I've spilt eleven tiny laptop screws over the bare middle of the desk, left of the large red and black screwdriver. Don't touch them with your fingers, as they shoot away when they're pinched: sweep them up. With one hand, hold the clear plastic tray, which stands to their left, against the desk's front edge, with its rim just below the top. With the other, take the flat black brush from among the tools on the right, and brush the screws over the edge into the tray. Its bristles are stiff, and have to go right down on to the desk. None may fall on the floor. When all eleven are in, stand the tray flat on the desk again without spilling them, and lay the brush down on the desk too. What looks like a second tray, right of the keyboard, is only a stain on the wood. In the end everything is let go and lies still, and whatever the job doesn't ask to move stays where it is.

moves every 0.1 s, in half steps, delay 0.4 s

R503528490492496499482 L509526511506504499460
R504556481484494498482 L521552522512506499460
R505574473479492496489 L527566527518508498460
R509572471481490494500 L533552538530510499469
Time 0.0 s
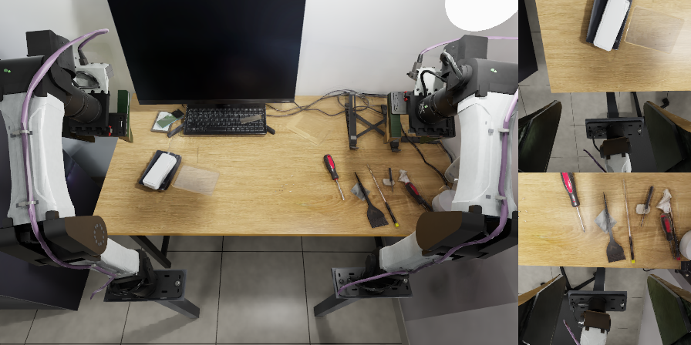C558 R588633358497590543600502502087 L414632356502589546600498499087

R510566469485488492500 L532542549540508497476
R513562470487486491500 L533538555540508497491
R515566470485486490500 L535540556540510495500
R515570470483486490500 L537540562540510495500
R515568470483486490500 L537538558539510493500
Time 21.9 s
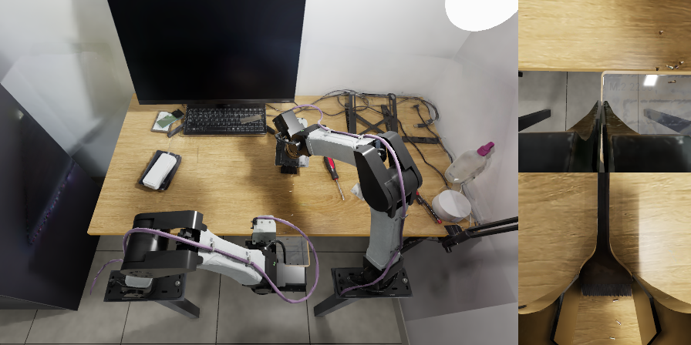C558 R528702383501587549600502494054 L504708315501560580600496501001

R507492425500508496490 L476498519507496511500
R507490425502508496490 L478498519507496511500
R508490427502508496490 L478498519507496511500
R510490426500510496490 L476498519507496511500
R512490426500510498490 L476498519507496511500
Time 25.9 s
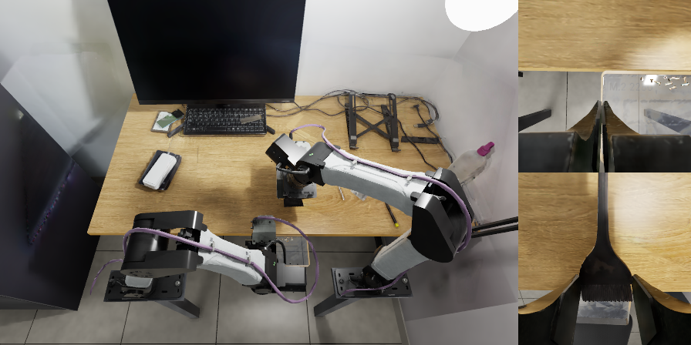C558 R526685346500592538600500502054 L504708315501560580600497501001

R498496504 L478498519507496511500
R500496504 L478498519507496511500
R500496502 L478498519507496511500
R500496502 L478498519507496511500
R500496502 L478498519507496511500
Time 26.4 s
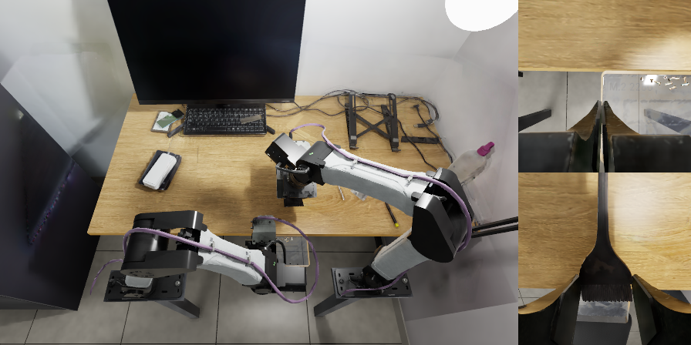C558 R526684346500592538600499502054 L504708315501560580600497501001

R500496502 L478498519507496511500
L478498519507496511500
L478498519507496511500
L478498519507496511500
L478498519507496511500
R495508505510492503490 L478498519507496511500
R489514505523484507490 L478498519507496511500
R487524506531478508490 L478498519507496511500
R485530508535474508490 L478498519507496511500
R478528517539474508490 L478498519507496511500
R474526521541472509490 L478498519507496511500
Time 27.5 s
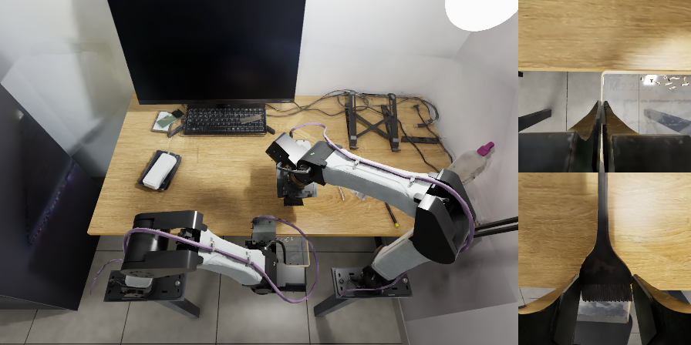C558 R526684346497591541600502504054 L504708315501560580600497501001

R473522523544472511490 L478498519507496511500
R471518526546472513490 L478498519507496511500
R473516523544474513490 L478498519507496511500
R472512519542476513490 L478498519507496511500
R477510513534482512490 L478498519507496511500
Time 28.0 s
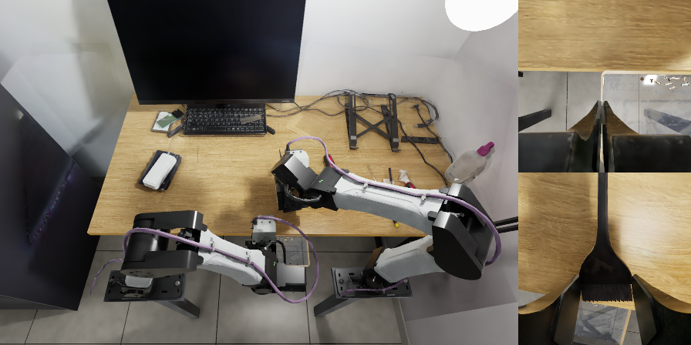C558 R524690344485581556598503522054 L504708315501560580600497501001

R483508506527488511490 L478498519507496511500
R486504504521494510490 L478498519507496511500
R494504501515496506490 L478498519507496511500
R498506498511498505490 L478498519507496511500
R504510496508500503490 L478498519507496511500
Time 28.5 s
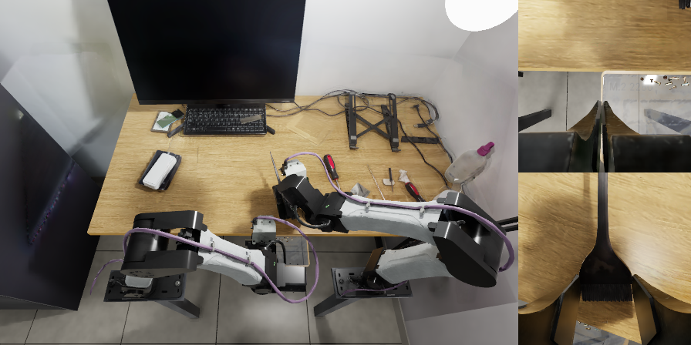C558 R522695344473569567593502536054 L504708315501560580600497501001

R505514491506500503490 L478498519507496511500
R507516489 L478498519507496511500
R505512493 L478498519507496511500
R502508498504502504490 L478498519507496511500
R500506502504502504490 L478498519507496511500
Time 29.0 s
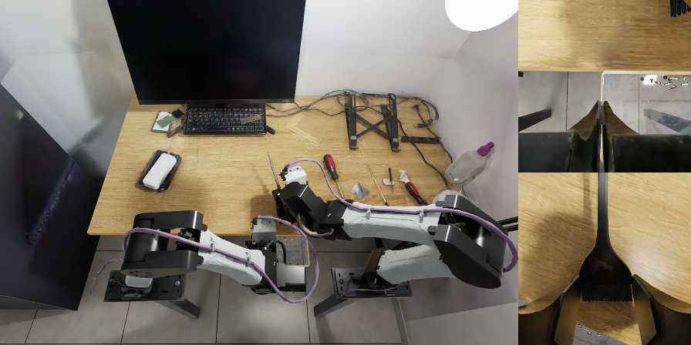C558 R522696343470565569593502538054 L504708315501560580600497501001

R500506502 L478498519507496511500
R500506502 L478498519507496511500
R500508500 L478498519507496511500
R500506500 L478498519507496511500
R500504500 L478498519507496511500
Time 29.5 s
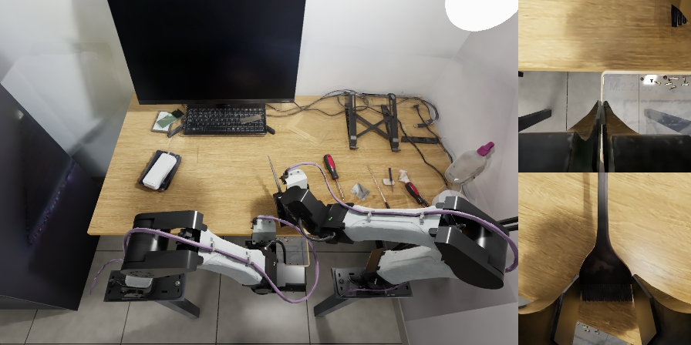C558 R522696342470565570592502538054 L504708315501560580600497501001

L478498519507496511500
L478498519507496511500
R502504500 L478498519507496511500
R502504500 L478498519507496511500
R502504498 L478498519507496511500
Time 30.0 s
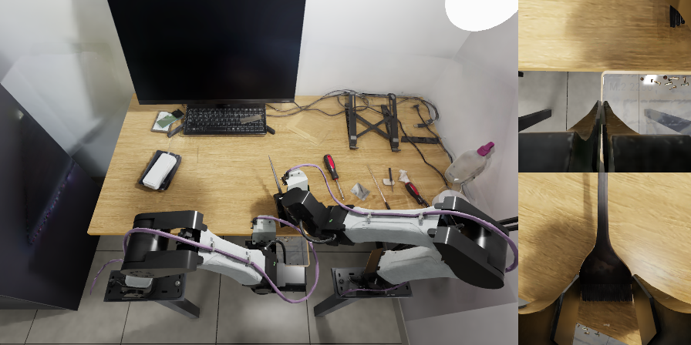C558 R522697342469563571592502538054 L504708315501560580600497501001

R502504500 L478498519507496511500
R502504500 L478498519507496511500
R502504500 L478498519507496511500
R502504500 L478498519507496511500
R502504500 L478498519507496511500
L478498519507496511500
L478498519507496511500
L478498519507496511500
L478498519507496511500
R503510492 L478498519507496511500
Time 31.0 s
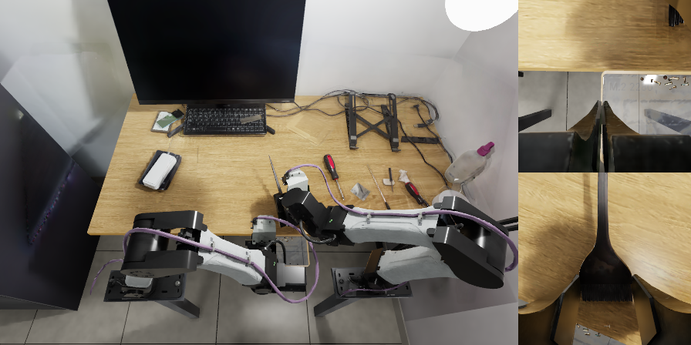C558 R522697342469563571593503538054 L504708315501560580600497501001

R504520485 L478498519507496511500
R508524479 L478498519507496509500
R503522477 L478498519507496511500
R504510479 L478498519507496511500
R509512473 L478498519507496509500
R516512462 L478498519507496511500
R519512455 L478498519507496511500
R525514453495500495490 L478498519507496511500
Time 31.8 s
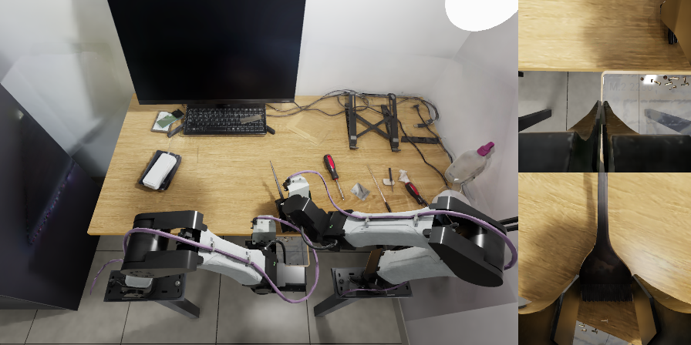C558 R523701339470563572593502537054 L504708315501560580600497501001

R529514454495502493490 L478498519507496511500
R535514456495502493490 L478498519507496509500
R537514457493502493490 L478498519507496509500
R538510463495504491490 L478498519507496511500
R535506470495504491490 L478498519507496511500
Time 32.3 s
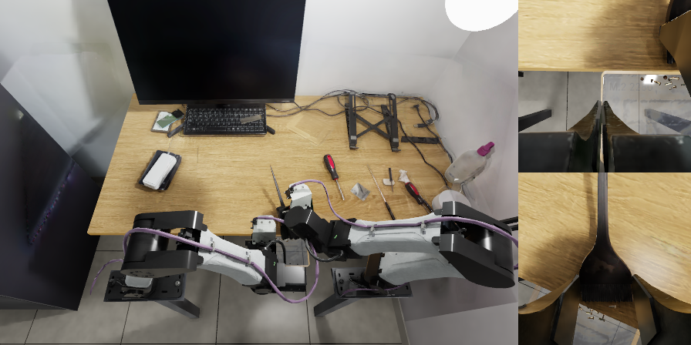C558 R523700333467560572592505539054 L504708315501560580600497501001

R530492482497504490490 L478498519507496509500
R524478495497504492490 L478498519507496509500
R510464517499504492490 L478498519507496511500
R494450537500504496490 L478498519507496511500
R486444550496508496490 L478498519507496509500
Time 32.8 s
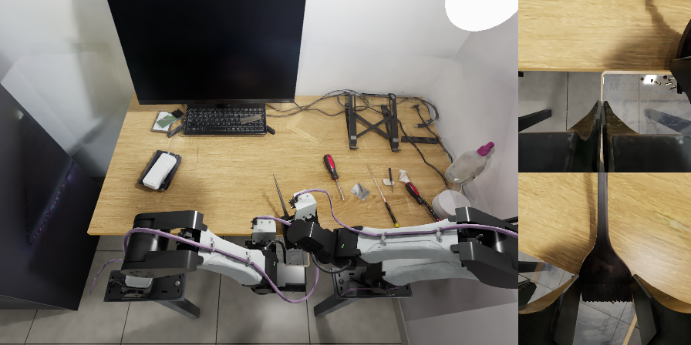C558 R526701327467562571592505539054 L504708315501560580600497501001

R487450548491508495490 L478498519507496509500
R494464539485510492490 L478498519507496511500
R501474530481510490490 L478498519507496511500
R505482522481510490490 L478498519507496509500
R503488508485504494490 L478498519507496509500
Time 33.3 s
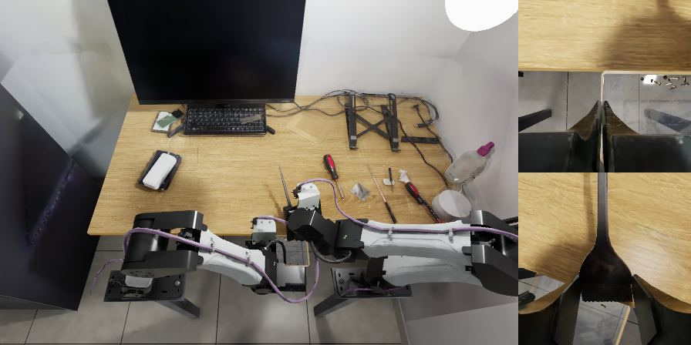C558 R527694334474563573595505530054 L504708315501560580600497501001

R502490504485504496490 L478498519507496511500
R503488506486506498490 L478498519507496509500
R499482512486510500490 L478498519507496509500
R497480512486510500490 L478498519507496511500
R499482510486510500490 L478498519507496511500
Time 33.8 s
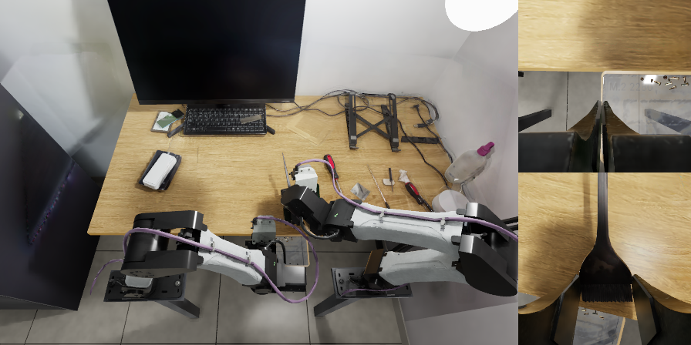C558 R528692339483570570597502523054 L504708315501560580600497501001

R499484508488508499490 L478498519507496509500
R500486502490506499490 L478498519507496509500
R498488498492502501490 L478498519507496509500
R496488496494500501490 L478498519507496509500
R496488498 L478498519507496509500
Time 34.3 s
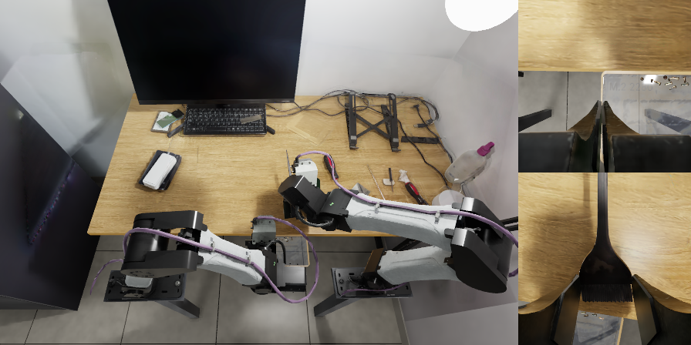C558 R529690343489574567599501515054 L504708315501560580600497501001

R494486499 L478498519507496509500
R494486499 L478498519507496509500
R494488499 L478498519507496509500
R498494498 L478498519507496509500
L478498519507496509500
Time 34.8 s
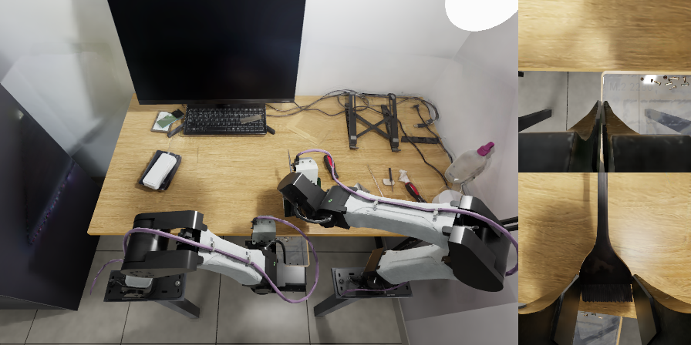C558 R529690343490575566599501514054 L504708315501560580600497501001

L478498519507496509500
L478498519507496509500
L478498519507496509500
L478498519507496509500
R500518504494506501490 L485496508507498509500
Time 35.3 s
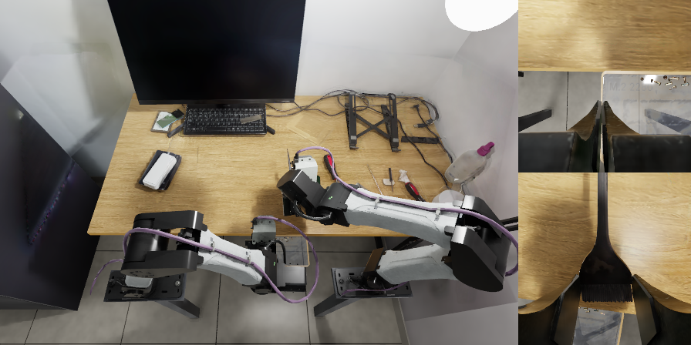C558 R529689342490576564599501514054 L504708315501560580600497501001

R503538506488510501490 L491492495507498507500
R503550506484510500490 L490486487507500507500
R498550504482510502490 L493480479505500505500
R492540503484506504490 L485466476
R488534503487504506490 L477454475
R485524506489502507490 L461438480
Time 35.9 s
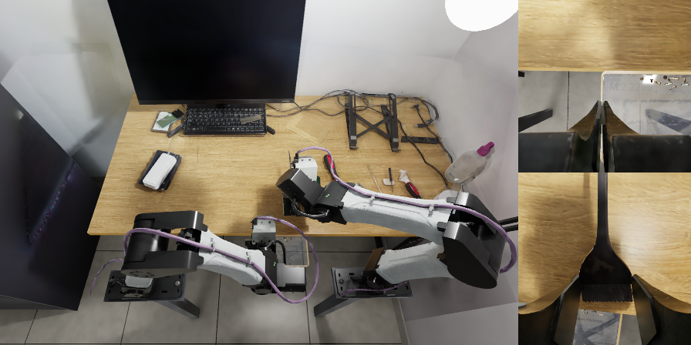C558 R530693343494580560600500510054 L503708315500559581600499501001

R483520506491502507490 L450426482499502492500
R485518506491500507490 L439432495499502492500
R487518506493500507490 L434444506497502494500
R489510505497498506490 L432464522
R488504503 L434476536
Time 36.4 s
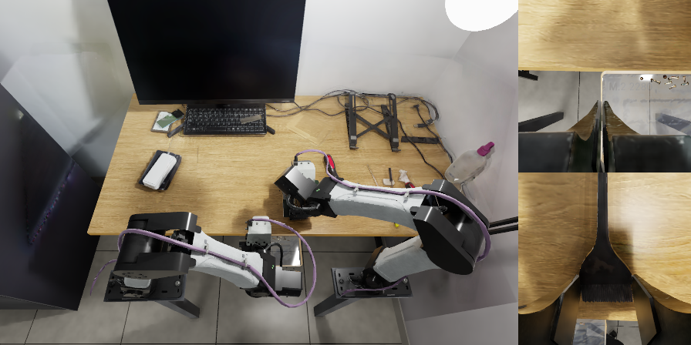C558 R531701343498586551600499506054 L496701314497557582600502502001

R488500503 L459486527496506498500
R490500503 L475488529495508495500
R491500505 L482490536495510491500
R491500505 L488492532495510491500
R492502503 L501492540497512488500
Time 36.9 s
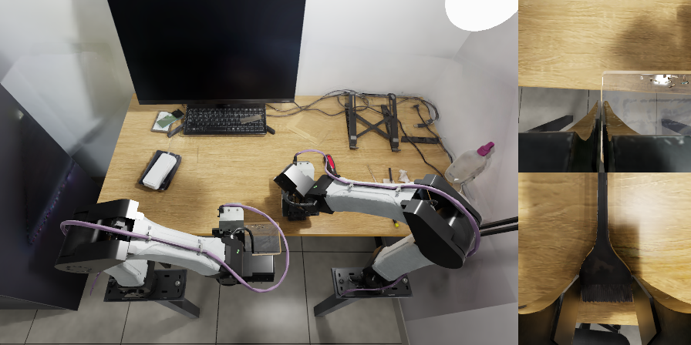C558 R531703343497588547600501505054 L479694321493556582600503506001

R496502500 L514496549495516489500
L520498536494514487500
R502504498 L533496542494516485500
R504504498 L548498545494520483500
R504504496 L545498543494518483500
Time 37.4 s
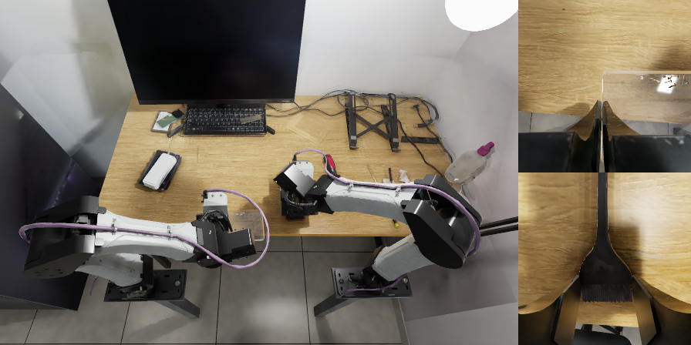C558 R529703344495587548600503505054 L469694331490556583599506508001

R504504496 L549500539496520482500
R504504498 L554502534498520480500
R506504497 L552506532498518482500
R504504498 L551504522496518482500
R504502498 L554506514498518482500
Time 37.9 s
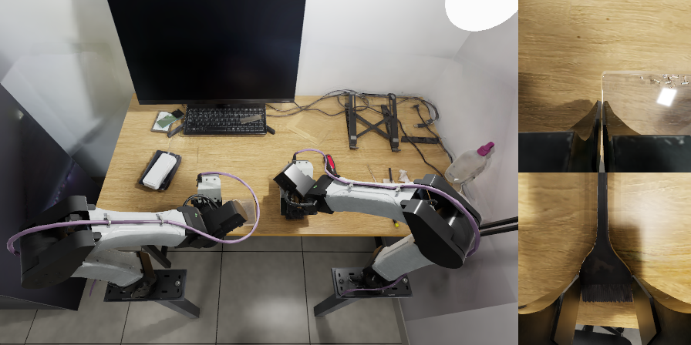C558 R529703344494587548600504505054 L465696341488557581599507509001

R504502498 L553508508498518480500
R504504498 L549514506498516482500
R504502498 L549510504498516482500
R504502498 L551508502498516482500
R504502498 L546512499498516484500
